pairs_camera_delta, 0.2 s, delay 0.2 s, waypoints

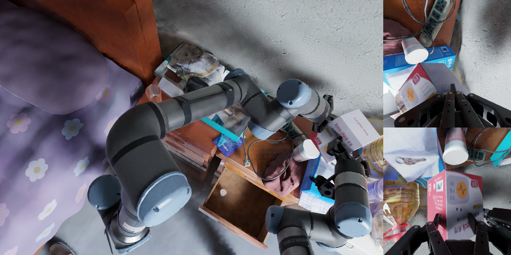R 509 58 825, 41 -55 73, -81 -59 0, 65. L 474 -31 867, 70 19 69, 31 -95 -5, 0. Camera 1072, 0 -37 -93

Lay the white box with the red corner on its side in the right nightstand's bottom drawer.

R: position x=-19 y=+6 z=-17 rotation rx=-2.4 ry=-7.6 rz=-2.3 grip=-32 | L: position x=-25 y=+14 z=-20 rotation rx=-1.8 ry=-4.6 rz=-1.5 grip=-1
